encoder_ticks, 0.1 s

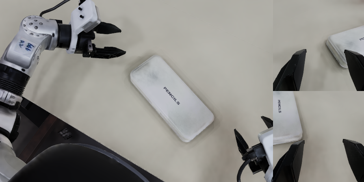R joints -16 -43 0 -17 17 30 45, 319 -124 90, 58 67 -45, 80 -57 19, 52. L joints -28 45 10 15 -19 26 -64, 345 200 86, 59 -69 -41, -73 -68 10, 52. Camera 72 -17 669, 31 19 -93, 53 -85 0
1861,1559,2047,1856,2243,2390,2559,52,1733,2564,2167,2218,1826,2348,1325,52

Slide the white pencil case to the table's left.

1857,1528,2118,1811,2182,2366,2566,51,1786,2551,2155,2125,1832,2369,1365,51
